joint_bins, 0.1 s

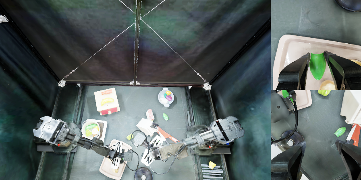R joints 18 1 0 -12 78 55, -90 -76 218, 15 21 -97, 82 -57 0, 57. L joints -18 11 31 7 24 -17, -119 67 33, -9 -41 -91, -99 14 3, 27. Camera -168 14 1135, 44 -2 -90, 1 -100 2

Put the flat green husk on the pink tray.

128 128 128 128 128 128 234 128 129 128 128 127 128 87
